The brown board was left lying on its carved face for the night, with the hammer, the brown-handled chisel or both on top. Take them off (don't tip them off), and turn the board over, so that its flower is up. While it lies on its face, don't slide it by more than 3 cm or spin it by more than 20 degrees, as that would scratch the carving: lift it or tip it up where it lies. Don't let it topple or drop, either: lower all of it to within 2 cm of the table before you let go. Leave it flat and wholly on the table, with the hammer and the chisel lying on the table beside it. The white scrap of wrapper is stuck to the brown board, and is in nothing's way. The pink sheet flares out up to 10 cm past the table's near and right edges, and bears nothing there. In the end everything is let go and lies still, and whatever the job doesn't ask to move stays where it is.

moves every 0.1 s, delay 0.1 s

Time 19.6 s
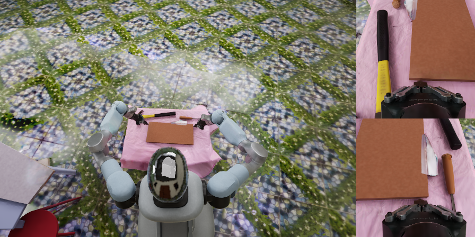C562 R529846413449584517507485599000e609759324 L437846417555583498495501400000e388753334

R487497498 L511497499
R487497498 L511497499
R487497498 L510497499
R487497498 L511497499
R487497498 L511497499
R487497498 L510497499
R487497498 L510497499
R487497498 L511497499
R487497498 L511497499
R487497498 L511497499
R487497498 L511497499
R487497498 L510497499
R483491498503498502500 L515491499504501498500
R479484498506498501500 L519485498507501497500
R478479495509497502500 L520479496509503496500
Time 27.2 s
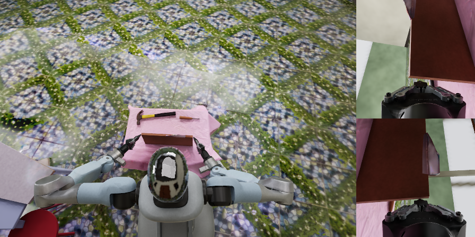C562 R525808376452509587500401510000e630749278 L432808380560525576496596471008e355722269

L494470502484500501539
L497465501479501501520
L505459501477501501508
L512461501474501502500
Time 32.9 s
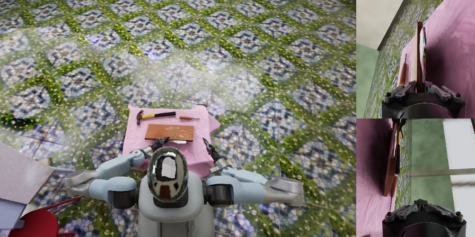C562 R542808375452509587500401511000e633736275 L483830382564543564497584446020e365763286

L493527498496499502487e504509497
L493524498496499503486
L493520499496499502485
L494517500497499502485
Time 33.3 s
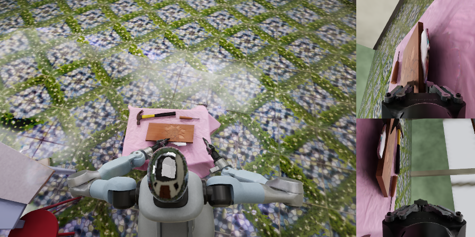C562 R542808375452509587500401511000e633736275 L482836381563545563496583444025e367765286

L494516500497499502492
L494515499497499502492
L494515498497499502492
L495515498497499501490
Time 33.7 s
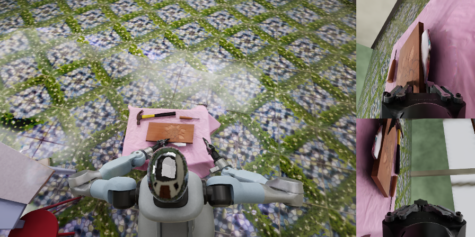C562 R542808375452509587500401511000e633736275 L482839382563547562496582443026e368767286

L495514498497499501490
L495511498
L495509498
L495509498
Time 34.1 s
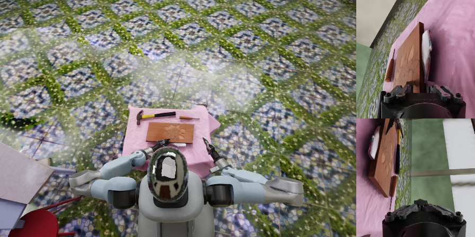C562 R542808375452509587500401511000e633736275 L482840382563547562496581442027e368767287

L495509498
L495508499
L497505499
L498502499
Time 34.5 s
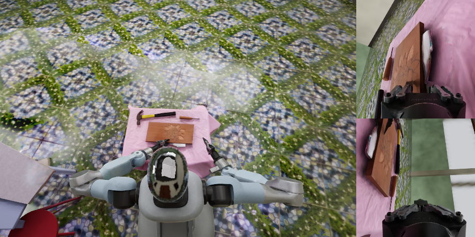C562 R542808375452509587500401511000e633736275 L481842381562548561496580441028e368767287

hold
hold
L499500498499500501514
L499498497498500501507
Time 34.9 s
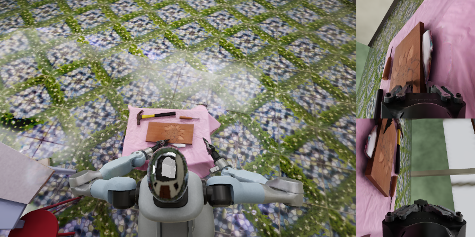C562 R542808375452509587500401511000e633736275 L481843381562549561496580440029e368767286

L500497492496501500500
L500499487494501500500
L497497482492501501500
L493495477491501501500
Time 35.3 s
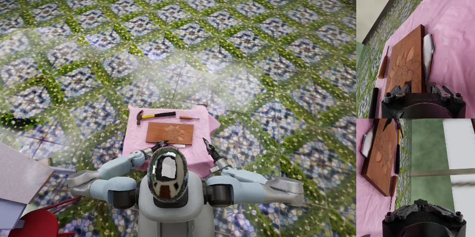C562 R542808375452509587500401511000e633736275 L479843376561555557495574433033e365762285

L485477478492501501500
L480460481492500500500
L492464495
L505479503502501498500
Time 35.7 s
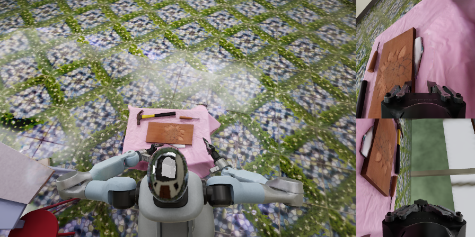C562 R542808375452509587500401511000e633736275 L471836368560563549495565424033e360753282

L507490502
L507490504502501499500
L507490504503501499500
L507489504503501498500
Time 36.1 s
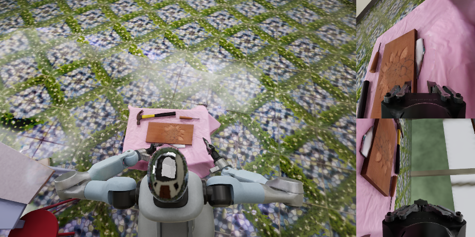C562 R542808375452509587500401511000e633736275 L472835368560563549494565424033e360751281

L505493502
L503496502
L502498501
hold
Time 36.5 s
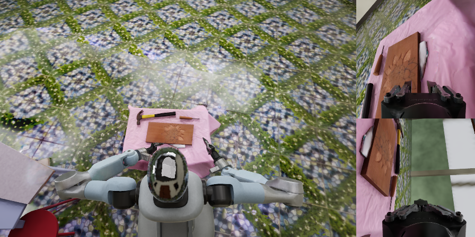C562 R542808375452509587500401511000e633736275 L473833368561562550495566425033e360751281

hold
hold
hold
hold
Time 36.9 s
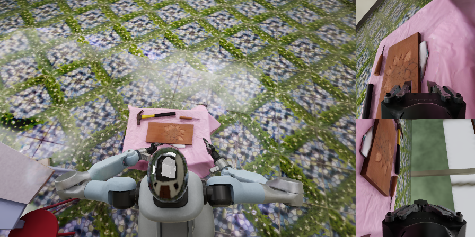C562 R542808375452509587500401511000e633736275 L473833368561561550495566425033e360752281

hold
hold
hold
hold
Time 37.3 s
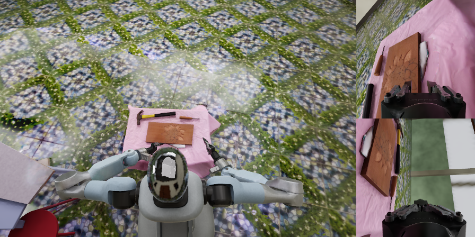C562 R542808375452509587500401511000e633736275 L473833368561561550495566425033e360752281

hold
hold
hold
hold
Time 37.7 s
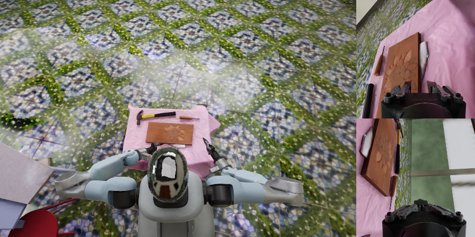C562 R542808375452509587500401511000e633736275 L473833368561561550495566425033e360752281

done
